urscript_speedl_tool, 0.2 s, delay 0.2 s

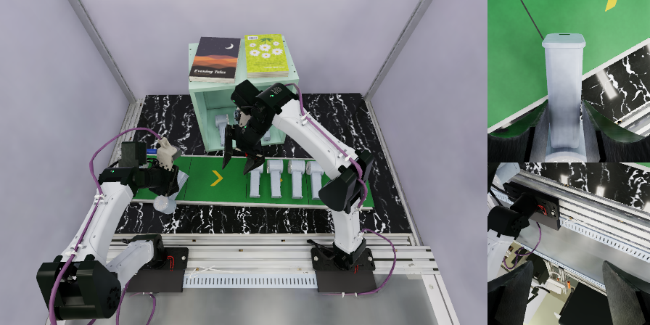R -34 600 339, -47 87 -15, 88 48 -1, 66. L -251 731 332, 40 81 43, 85 -15 -51, 30. Camera 853, -1 86 51, 100 1 0

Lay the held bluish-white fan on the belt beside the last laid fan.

speedl(in_tool([-0.011, 0.014, 0.003, -0.04, -0.01, 0.01]), a=5) # right
rq_move(60) # right
speedl(in_tool([0.042, 0.110, 0.007, -0.41, 0.35, 0.50]), a=5) # left
rq_move(255) # left
